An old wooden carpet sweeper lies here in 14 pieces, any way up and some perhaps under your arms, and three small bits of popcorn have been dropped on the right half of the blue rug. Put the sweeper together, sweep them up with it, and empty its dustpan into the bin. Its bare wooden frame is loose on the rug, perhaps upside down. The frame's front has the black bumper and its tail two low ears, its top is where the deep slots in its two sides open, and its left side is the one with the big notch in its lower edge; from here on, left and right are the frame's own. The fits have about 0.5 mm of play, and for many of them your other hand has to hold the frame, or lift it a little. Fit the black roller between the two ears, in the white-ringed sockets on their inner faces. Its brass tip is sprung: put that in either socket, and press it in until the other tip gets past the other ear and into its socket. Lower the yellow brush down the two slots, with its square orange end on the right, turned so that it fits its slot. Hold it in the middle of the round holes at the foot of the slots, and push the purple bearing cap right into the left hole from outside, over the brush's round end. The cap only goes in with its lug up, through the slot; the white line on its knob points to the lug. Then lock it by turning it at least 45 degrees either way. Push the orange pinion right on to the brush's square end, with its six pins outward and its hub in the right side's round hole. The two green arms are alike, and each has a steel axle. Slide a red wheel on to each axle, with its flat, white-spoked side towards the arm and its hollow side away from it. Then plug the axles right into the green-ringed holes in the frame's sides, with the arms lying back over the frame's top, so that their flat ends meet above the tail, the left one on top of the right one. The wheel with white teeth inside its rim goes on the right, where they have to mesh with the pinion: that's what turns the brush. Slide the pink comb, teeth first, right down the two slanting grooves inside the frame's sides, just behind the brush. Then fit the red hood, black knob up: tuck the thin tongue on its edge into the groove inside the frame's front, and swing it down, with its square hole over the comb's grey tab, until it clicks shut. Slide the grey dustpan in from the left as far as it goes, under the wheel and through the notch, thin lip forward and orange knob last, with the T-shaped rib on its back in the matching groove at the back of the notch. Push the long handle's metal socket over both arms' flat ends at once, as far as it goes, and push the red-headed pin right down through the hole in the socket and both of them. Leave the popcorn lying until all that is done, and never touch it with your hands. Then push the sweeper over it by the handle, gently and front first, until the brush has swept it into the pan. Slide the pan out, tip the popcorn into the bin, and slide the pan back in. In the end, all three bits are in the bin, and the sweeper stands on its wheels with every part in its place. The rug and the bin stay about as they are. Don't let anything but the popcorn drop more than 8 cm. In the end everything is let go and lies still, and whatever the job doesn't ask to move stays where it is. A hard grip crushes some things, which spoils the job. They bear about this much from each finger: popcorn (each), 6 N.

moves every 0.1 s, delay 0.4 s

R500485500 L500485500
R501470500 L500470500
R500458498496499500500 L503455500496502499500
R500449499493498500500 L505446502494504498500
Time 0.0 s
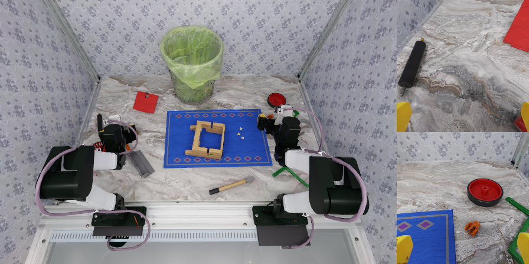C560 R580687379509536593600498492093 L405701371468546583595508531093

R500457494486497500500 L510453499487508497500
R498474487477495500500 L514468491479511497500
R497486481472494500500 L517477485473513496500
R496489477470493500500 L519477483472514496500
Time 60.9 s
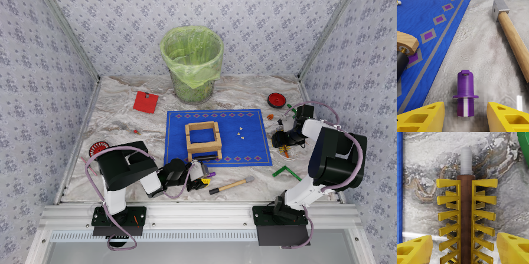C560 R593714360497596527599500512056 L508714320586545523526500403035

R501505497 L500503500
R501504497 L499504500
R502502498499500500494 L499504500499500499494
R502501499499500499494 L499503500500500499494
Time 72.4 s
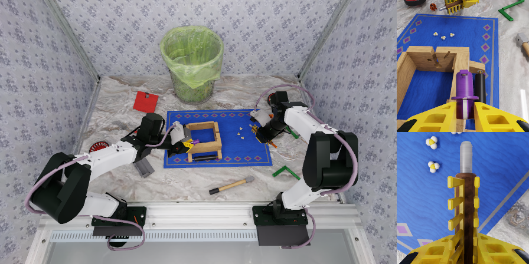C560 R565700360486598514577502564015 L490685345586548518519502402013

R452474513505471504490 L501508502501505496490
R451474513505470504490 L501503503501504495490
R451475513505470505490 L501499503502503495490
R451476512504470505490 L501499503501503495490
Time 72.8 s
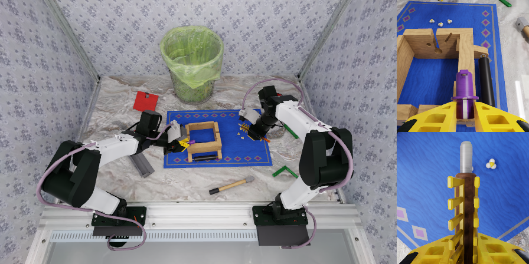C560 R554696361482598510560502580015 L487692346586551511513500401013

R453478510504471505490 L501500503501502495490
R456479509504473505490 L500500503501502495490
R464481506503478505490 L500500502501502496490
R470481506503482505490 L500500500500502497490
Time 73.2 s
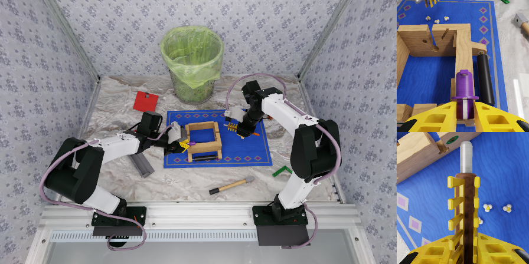C560 R540694363479598504535503594015 L487693346586551509511500401013

R473481506503484505490
R475481506504486505490 L500501498
R476482506504487505490 L499502499
R481482505503491505490 L499502499
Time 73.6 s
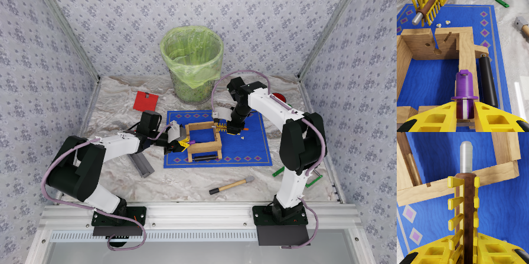C560 R529693364478598498512504599015 L487693347588547509510500401013

R483483506503492505490 L499502500
R483483506503492505490
R481483506504491506490
R479483506504491506490
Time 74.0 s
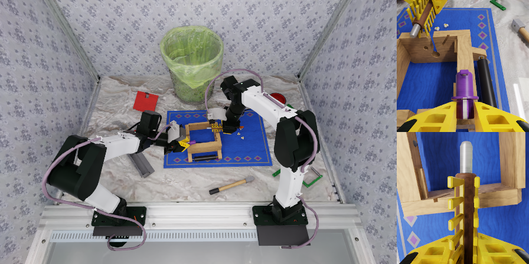C560 R524693365479598495500505600015 L487693347588546508509500400013

R480483506504492506490
R483482506504493505490
R486483506503495505490
R488483506503496505490
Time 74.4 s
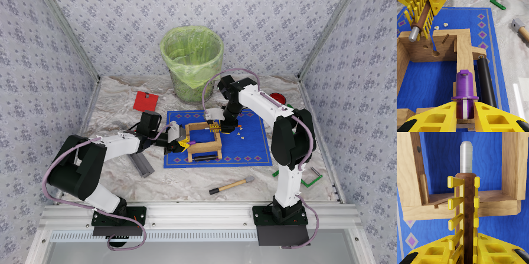C560 R522693365479598494495505600015 L487693347588546508509500400013

R489483506503497505490
R489483505503497505490
R489483506504497506490
R490485505504498505490
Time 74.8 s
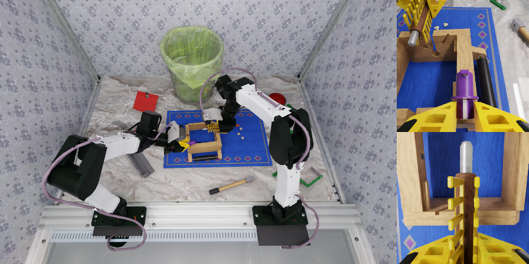C560 R520692365479597493491505599015 L487693347588546508509500400013

R494491502502498503490
R496493501
R498494501
R500497501
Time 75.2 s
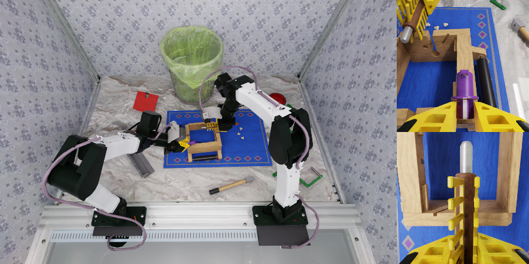C560 R519690366477597494489504599015 L487693347588546508509500400013

hold
hold
hold
hold
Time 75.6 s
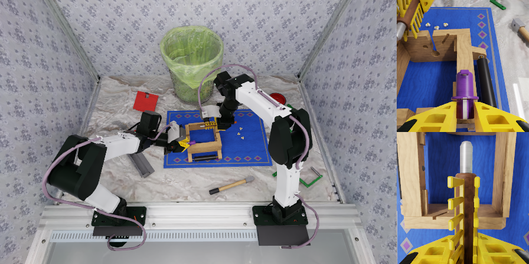C560 R517689366475597495488502599015 L487693347588546508509500400013

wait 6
L502502499
L503504497
L504505497
L503506497
L503506498
L504505498
L505503498
L505500499
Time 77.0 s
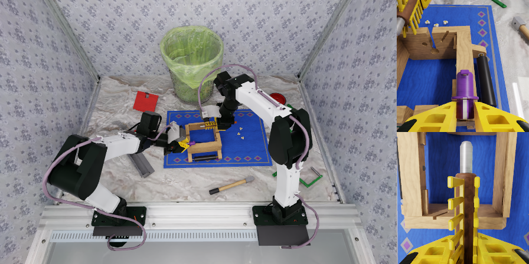C560 R517689366475597494487503599015 L487694347588547508509499400013

L505499499502500499514
L505499498502500499511
L505499498502500499509
L505499498
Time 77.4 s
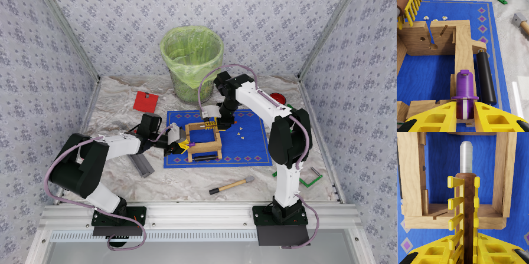C560 R517689366475597494487503599015 L487696347588548508510499400013

L504498498
L503498500
L499498501501499495500
L497498503501498491500
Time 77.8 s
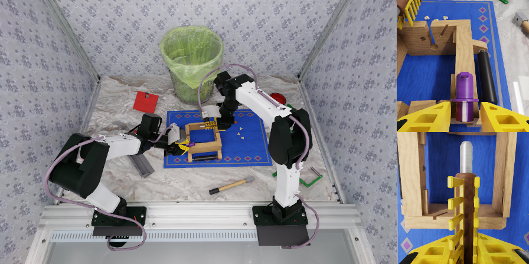C560 R517689366475597494487503599015 L487696346588548508510500400024

L497499502501498487500
L498497502500500484500
L498496502500500484500
L497496502500500484500
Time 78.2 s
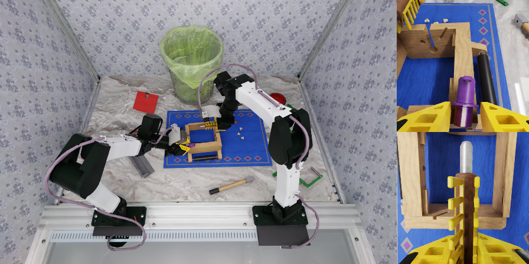C560 R517689366475597494487502599015 L488696346588546510510501401024

L497497501500500484500
L497497501500500484500
L497497501499500489500
L497497501498499494500
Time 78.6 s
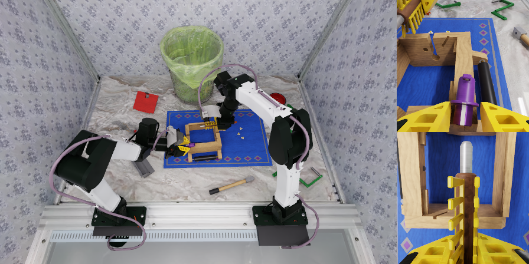C560 R517689366475597495487502599015 L488696346594533511512501401024

L497498501498499497500
L497498501
L497500502
L497500501
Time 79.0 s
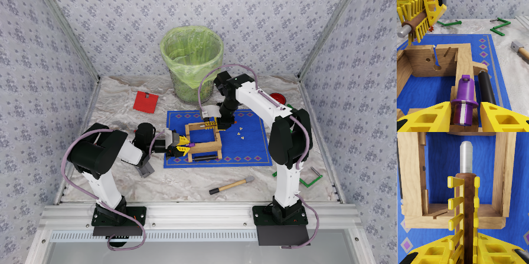C560 R517688366475597495487502599015 L488696346597519512512501401024

L497501501
L498500500
hold
hold
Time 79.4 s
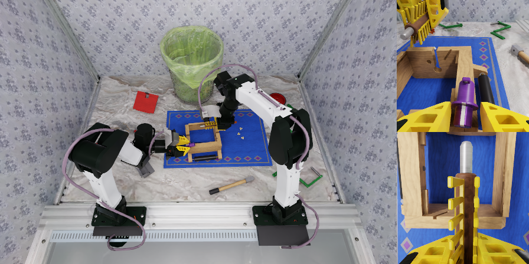C560 R517688366475597495487502599015 L488695347598518513513500401024

hold
hold
hold
hold
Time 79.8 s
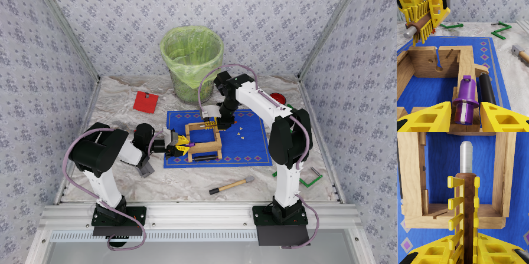C560 R517688366475597495487502599015 L487695347598517513513500401024

L499501501499501500500
L499501501
L498501502499502501500
L499501502499503501500
L499501503498504501500
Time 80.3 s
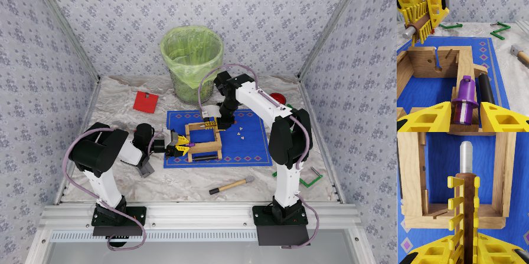C560 R517688366475597495487502599015 L487695347598517512512500401024

L500499504499504501500
L501500503
hold
L501500501500501501477
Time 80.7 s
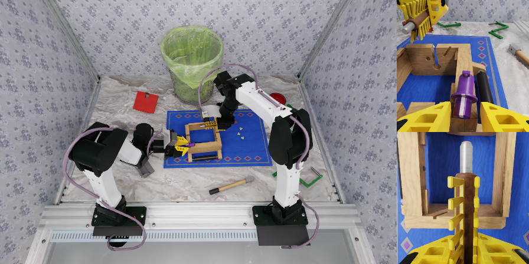C560 R517688366475597495487502599015 L486696346598518510511498401024

L501499502500501501477
L501499501500501500487
L501500501500500500487
L500500501500500500488
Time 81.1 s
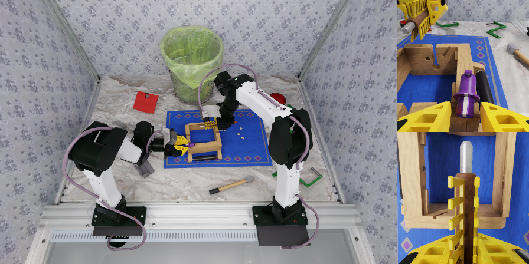C560 R517688366475597495487502599015 L486696347598518508509497400019

hold
hold
hold
hold
